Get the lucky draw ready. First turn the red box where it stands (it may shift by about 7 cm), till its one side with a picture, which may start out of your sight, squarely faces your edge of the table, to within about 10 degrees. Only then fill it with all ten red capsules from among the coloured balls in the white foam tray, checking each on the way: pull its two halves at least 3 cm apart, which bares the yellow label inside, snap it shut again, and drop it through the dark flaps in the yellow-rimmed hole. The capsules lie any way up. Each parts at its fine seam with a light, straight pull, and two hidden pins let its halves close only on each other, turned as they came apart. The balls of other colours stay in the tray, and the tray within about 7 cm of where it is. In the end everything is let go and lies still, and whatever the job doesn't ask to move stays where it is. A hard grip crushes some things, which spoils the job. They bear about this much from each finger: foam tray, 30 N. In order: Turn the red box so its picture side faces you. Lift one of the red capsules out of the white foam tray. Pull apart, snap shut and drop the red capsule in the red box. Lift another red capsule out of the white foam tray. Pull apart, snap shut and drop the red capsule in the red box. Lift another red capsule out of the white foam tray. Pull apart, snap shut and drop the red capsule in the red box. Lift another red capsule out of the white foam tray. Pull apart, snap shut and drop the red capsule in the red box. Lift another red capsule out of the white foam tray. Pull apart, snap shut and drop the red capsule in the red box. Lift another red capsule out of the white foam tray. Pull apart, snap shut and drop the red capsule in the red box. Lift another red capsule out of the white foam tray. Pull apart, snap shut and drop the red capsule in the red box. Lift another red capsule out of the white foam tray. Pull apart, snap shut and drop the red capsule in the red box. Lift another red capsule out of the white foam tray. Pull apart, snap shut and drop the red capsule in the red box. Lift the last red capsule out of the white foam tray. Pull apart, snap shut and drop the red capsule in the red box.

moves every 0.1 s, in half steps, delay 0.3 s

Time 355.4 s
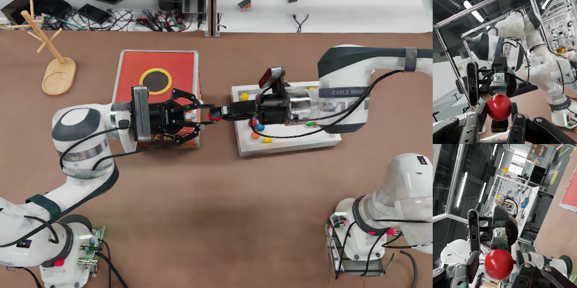C567 R496637325401499489496594534051e657588289 L500638326600499509509534407034e379591225

R585518511506494492500 L445508510495502512490
R599550524515486480500 L423522536488500528490
R605572533524478471500 L408528561484498541490
R596598544533472461500 L398532588480492552490
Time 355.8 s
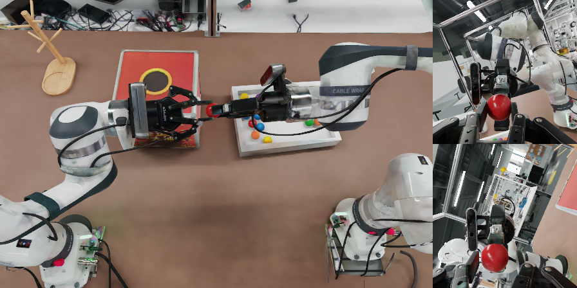C567 R498639328401502488498593536051e657589288 L498637328599500511510533406034e378591226

R582614547538468455500 L399530604478490559490
R568626549541464450500 L403532613478488561490
R557638556542462448500e406472497 L408540618476490562490
R545642565543460444500 L414552623477490555490
